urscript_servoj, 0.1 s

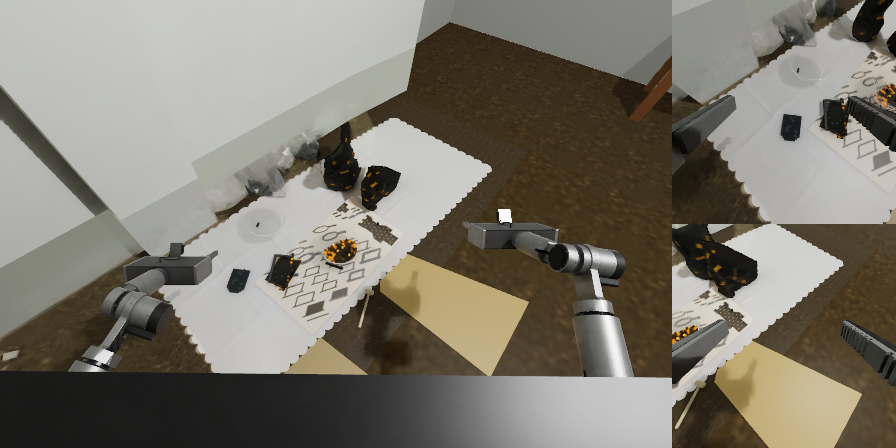R joints 113 -77 -86 -76 16 53 -9, 658 -402 374, 74 -2 -68, 0 -100 3, 92. L joints -79 -90 105 -100 16 43 -21, 590 370 315, 73 -3 -68, -1 -100 4, 92. Torso joints 222. Base. Camera 147 0 1060, 59 0 -80, 1 -100 1
servoj([1.9781, -1.3503, -1.5002, -1.3183, 0.2706, 0.9200, -0.1626]) # right
rq_move(0) # right
servoj([-1.3796, -1.5625, 1.8291, -1.7390, 0.2706, 0.7536, -0.3659]) # left
rq_move(0) # left
set_torso([0.222])
set_base([0.000, 0.000, 0.0000])

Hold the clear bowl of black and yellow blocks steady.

set_base([0.008, -0.006, 0.0090])
